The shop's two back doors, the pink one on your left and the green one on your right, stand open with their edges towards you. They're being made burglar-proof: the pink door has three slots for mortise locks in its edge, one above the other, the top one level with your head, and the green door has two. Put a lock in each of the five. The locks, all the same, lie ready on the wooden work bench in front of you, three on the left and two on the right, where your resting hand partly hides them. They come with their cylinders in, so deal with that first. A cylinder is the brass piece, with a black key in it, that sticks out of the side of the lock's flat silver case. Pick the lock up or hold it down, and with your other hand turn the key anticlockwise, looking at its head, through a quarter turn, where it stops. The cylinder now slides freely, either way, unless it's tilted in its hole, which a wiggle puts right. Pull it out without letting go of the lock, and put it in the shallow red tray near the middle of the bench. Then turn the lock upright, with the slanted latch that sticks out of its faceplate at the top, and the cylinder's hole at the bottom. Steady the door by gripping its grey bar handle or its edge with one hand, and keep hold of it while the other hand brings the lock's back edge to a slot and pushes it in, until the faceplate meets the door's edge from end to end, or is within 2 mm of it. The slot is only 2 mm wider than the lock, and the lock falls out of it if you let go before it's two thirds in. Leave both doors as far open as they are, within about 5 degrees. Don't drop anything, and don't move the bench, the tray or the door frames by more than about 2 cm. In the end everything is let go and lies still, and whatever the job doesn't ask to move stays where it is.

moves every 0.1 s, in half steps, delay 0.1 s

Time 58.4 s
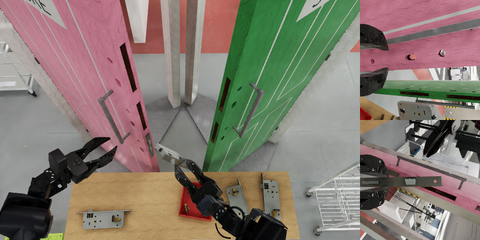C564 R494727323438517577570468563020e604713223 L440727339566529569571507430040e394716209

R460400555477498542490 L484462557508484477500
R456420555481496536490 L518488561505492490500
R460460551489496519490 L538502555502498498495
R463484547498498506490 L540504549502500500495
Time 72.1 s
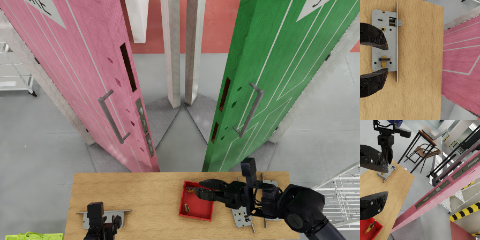C564 R510752306418549530557558559041e613704222 L428806288498588548600500505042e425726181

hold
L500518502500502502493
L500534502500502502493
L502544500498500500487
L502544502498500500490
L502526502500500500465e480498507
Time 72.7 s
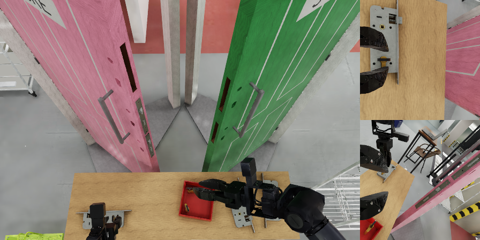C564 R510752306418549530557558559041e613704222 L428813289497588548600500505032e425726182

L502510500500502500469e480496503
L498502498500502500479
L500502496500500500495
L500502498500500500495
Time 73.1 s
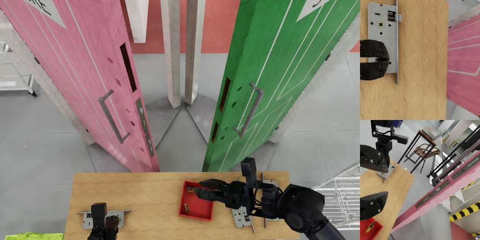C564 R510752306418549530557558559041e613704222 L428815289498588548600500504006e422726183

L500502498498500500495
L502476498
L502452498500500498495
L506414506515500489495
